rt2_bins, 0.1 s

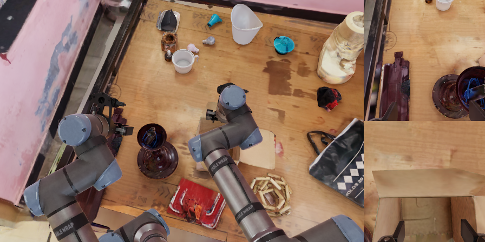R 557 -41 237, 21 2 -98, 8 -100 0, 73. L 373 312 410, 45 -1 -89, -1 -100 0, 87. Camera -4 -2 1363, 42 10 -90, 22 -97 0

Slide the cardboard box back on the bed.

0 128 128 123 128 128 128 79 128 128 128 128 128 128 1
